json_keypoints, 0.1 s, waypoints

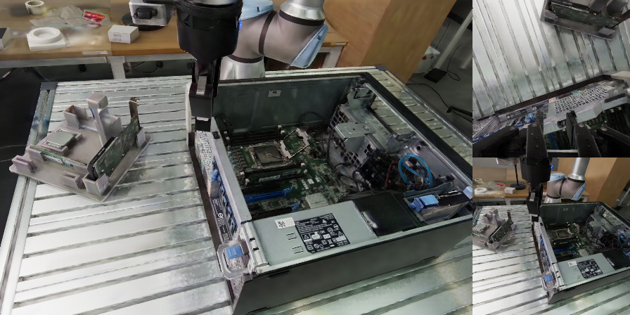R 409 -217 224, 0 0 -100, -94 34 0, 29. Camera 752 -305 506, -64 28 -72, 29 95 12
{"arm": {"points": [409.0, -216.7, 343.6, 432.4, -225.4, 223.7, 386.5, -208.6, 223.5]}}

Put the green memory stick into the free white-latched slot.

{"arm": {"points": [388.0, -253.2, 343.6, 410.8, -262.5, 223.7, 366.1, -244.4, 223.5]}}
